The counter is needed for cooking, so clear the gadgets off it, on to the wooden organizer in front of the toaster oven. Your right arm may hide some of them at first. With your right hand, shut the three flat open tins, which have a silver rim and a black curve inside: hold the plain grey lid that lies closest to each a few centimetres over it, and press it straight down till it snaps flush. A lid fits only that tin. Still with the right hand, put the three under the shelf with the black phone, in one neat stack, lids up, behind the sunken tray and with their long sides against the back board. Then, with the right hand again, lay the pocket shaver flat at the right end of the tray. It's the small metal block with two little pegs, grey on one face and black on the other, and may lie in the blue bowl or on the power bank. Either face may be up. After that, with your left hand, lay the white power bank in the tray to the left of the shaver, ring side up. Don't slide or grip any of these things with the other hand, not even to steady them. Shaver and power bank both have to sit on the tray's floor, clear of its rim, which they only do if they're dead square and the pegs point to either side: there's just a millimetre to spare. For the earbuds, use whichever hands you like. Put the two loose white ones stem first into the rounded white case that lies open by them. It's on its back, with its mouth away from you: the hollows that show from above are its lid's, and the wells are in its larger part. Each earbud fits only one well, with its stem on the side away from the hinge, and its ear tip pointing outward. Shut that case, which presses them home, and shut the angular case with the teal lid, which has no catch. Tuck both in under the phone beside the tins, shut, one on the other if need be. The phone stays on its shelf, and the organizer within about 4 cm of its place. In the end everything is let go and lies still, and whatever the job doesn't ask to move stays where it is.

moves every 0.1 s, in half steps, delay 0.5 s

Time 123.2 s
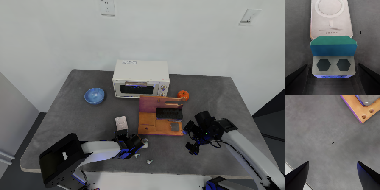C550 R567674317487598512566500575064 L477698335484572567597500523052

L498474496494498497490
L497450494487496493490
L494456489476494488490
L488480483467492485490
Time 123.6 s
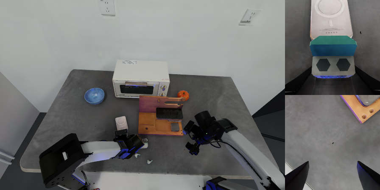C550 R567674317487598512566500575064 L477698335484572567597500523044

L488496478463492487490
L494498480463490484490
L494498480464490482490
L494498480464490482490
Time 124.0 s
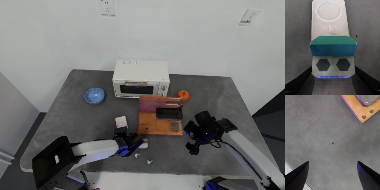C550 R567674317487598512566500575064 L477691335487578562597496525044

L494498480464490482490
L495498482464492482490
L494500480464492482490
L495498482464494482490
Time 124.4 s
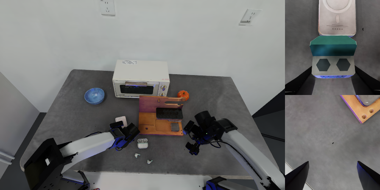C550 R567674317487598512566500575064 L475691332493591541595493532044

L497498480464494482490
L497498480464494482490
L495498479463492484490
L495496479463492484490
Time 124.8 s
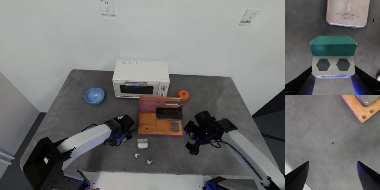C550 R567674317487598512566500575064 L474690329502598520591490540044

L495494479464494482490
L495494479464494482490
L497494480463494481490
L497494477463492481490
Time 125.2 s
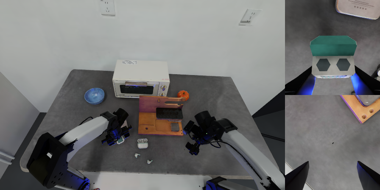C550 R567674317487598512566500575064 L473691326512599498587490548044

L497494477463492481490
L497492477463492481490
L497492477463492481490
L497492477463492481490
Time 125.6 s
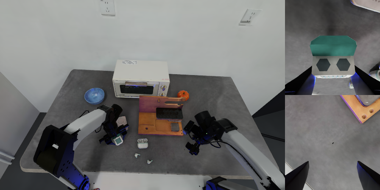C550 R567674317487598512566500575064 L471690324523595478584492554044

L500496480468494484490
L501502484474496486490
L501504487480496489490
L500504489481496491490
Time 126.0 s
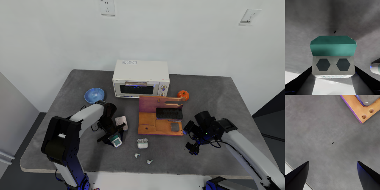C550 R567674317487598512566500575064 L470690321535584459579496561044

L501498490489498495490
L503494491493500496490
L504492493
L504492493
